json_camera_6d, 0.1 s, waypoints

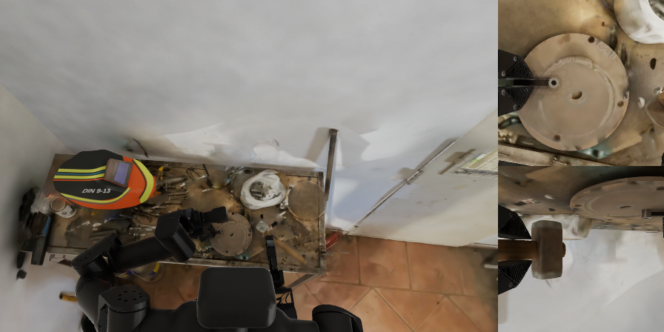R 74 272 1199, -12 -90 43, 0 -43 -90, 25. L -144 256 1252, 25 36 90, 19 89 -41, 7. Camera 1282, 2 -41 -91
{"right": {"position": [0.074, 0.272, 1.199], "rotation": [-0.993, 0.106, -0.046, -0.004, -0.429, -0.903], "gripper": 0.025}, "left": {"position": [-0.144, 0.256, 1.252], "rotation": [0.948, -0.276, -0.157, 0.193, 0.893, -0.406], "gripper": 0.007}}

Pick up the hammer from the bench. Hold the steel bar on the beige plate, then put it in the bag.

{"right": {"position": [0.062, 0.267, 1.193], "rotation": [-0.999, -0.015, 0.043, -0.039, -0.202, -0.979], "gripper": 0.000}, "left": {"position": [-0.144, 0.257, 1.253], "rotation": [0.949, -0.273, -0.157, 0.190, 0.894, -0.406], "gripper": 0.000}}
